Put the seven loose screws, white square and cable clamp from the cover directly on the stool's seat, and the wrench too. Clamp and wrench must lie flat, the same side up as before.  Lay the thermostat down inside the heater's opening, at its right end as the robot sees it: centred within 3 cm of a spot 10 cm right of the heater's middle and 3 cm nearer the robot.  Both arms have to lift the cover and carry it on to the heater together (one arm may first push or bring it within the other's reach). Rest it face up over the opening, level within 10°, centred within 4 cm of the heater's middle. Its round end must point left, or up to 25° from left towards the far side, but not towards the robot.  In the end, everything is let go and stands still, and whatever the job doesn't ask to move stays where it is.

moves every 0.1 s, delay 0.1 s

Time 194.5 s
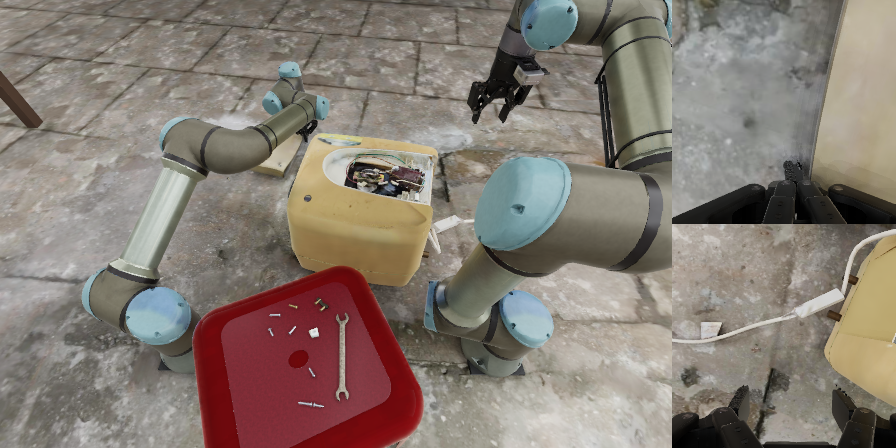C552 R599624430500600500401500485070 L469718537510599507401510504000

L487499505500495500500
L486499505500494500500
L487499505500494500500
L486499505501494500500
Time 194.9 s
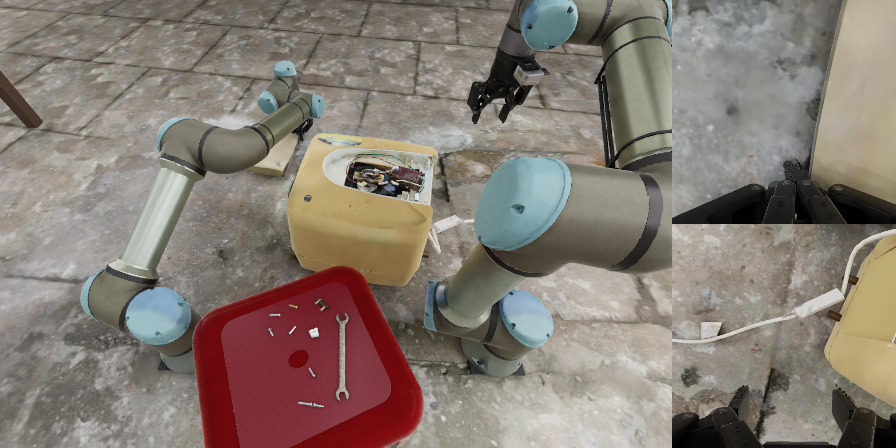C552 R599624430500600500401500485070 L465718539510599508401510497000

L486499505501494500500
L486500504500495500500
L487496505500494500500
L486496505500494500500
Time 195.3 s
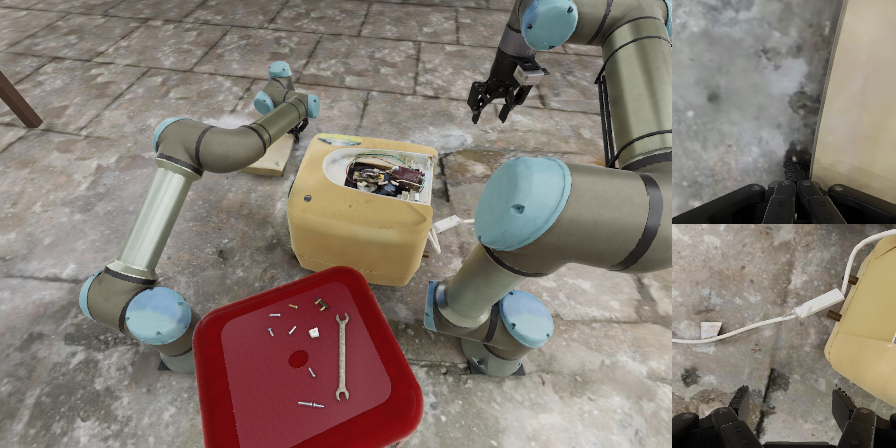C552 R599624430500600500401500485070 L460719540509599509401510490000

L487499504500494500500
L486499503500495500500
L486499503500494500500
L486499503500494500500
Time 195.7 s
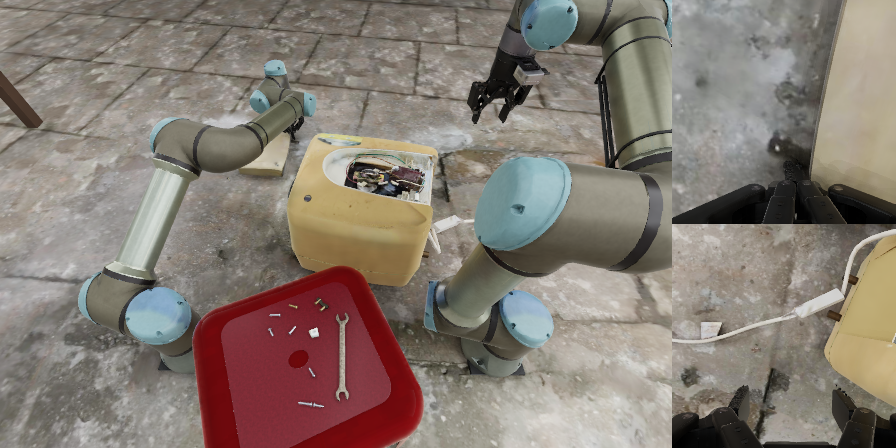C552 R599624430500600500401500485070 L455718542509599509402510483000

L486497503501494500500
L485497502501494500500
L486497502501495500500
L486496502500495500500
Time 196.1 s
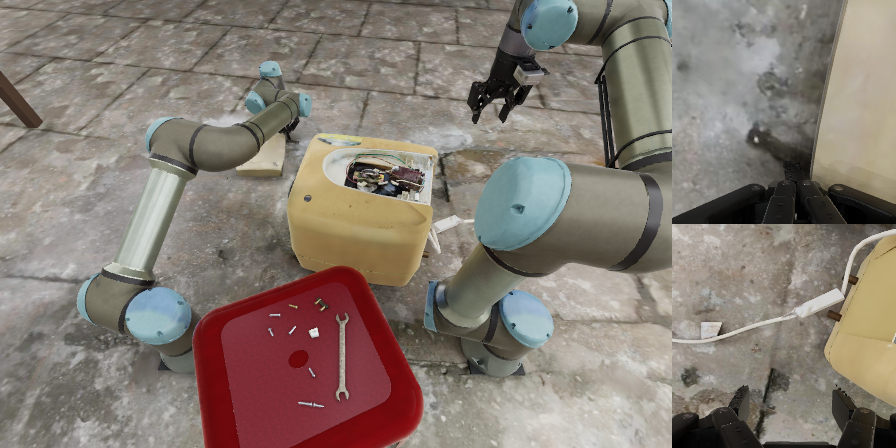C552 R599624430500600500401500485070 L450719542508599510403510476000

L486496502500494500500
L486496502500494500500
L486496502501494500500
L485496501501494500500
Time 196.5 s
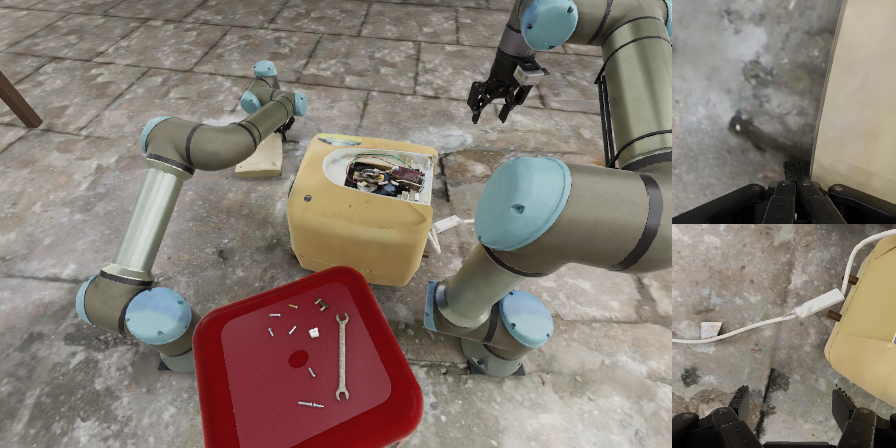C552 R599624430500600500401500485070 L445719543507599510405510469000

L486496501500494500500
L486496501500494500500
L485496501500494500500
L486499499501495500500
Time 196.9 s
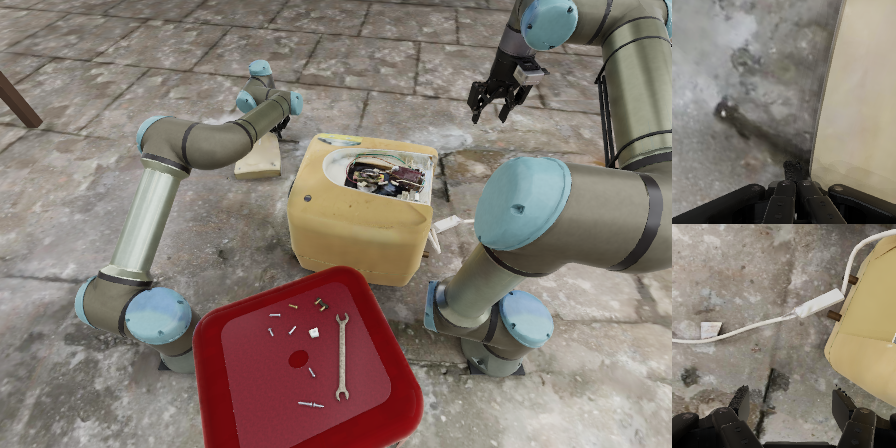C552 R599624430500600500401500485070 L440719543506599511408510463000

L495494502
L503492503
L505481503
L503475501
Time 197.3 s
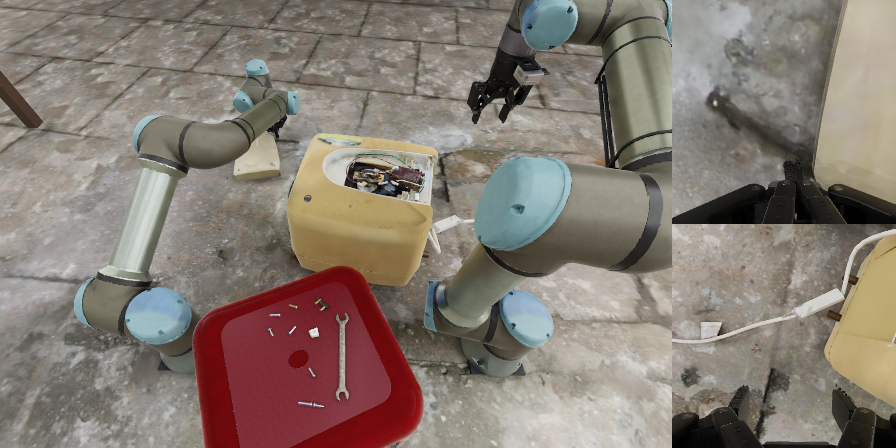C552 R599624430500600500401500485070 L438717544506599512409510460000

L501468500
L501464502
L501469501
L501472501
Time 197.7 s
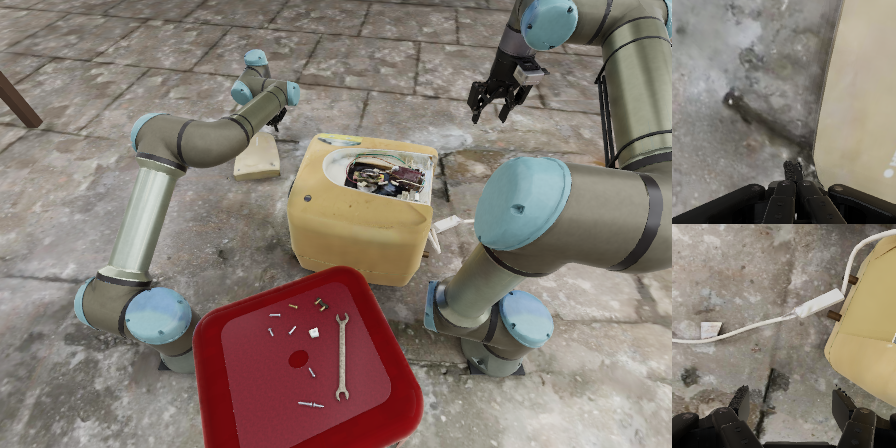C552 R599624430500600500401500485070 L438708543506599511409510460000

L501481501
L501487501
L501493501
L501494500
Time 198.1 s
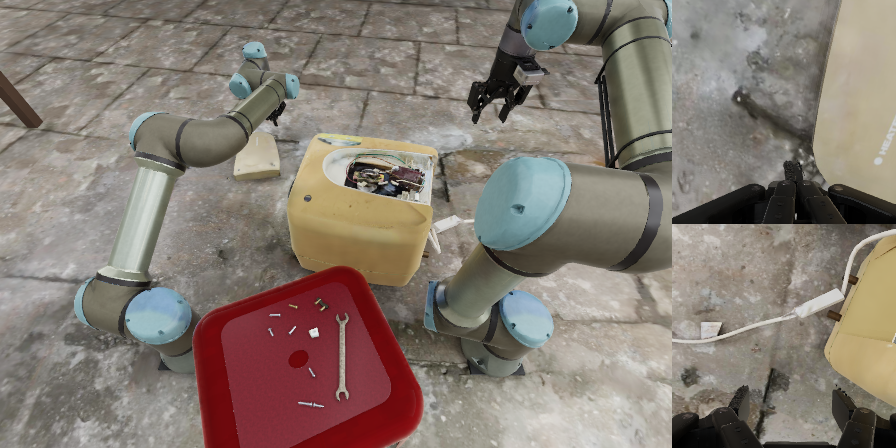C552 R599624430500600500401500485070 L438703544506599511409510460000

L501494501
L501494501
L501494501
L501496500
L501497500
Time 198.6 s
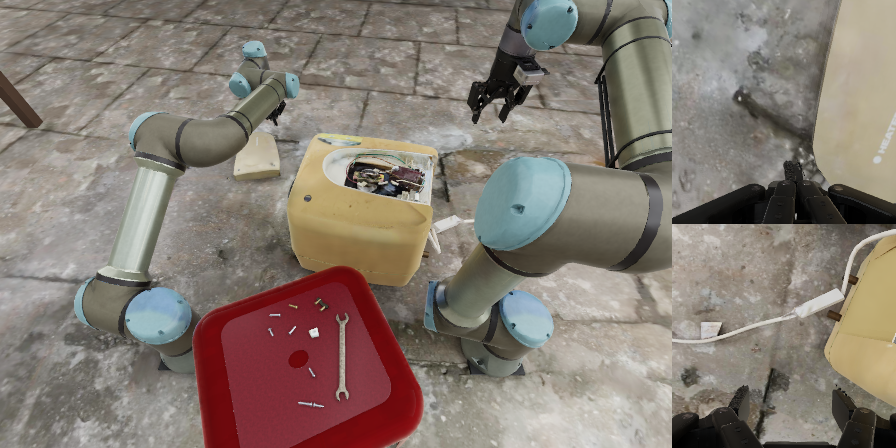C552 R599624430500600500401500485070 L438702544506599511409510460000

L500498500
hold
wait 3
L495501494498501501500
L481503479494503501500
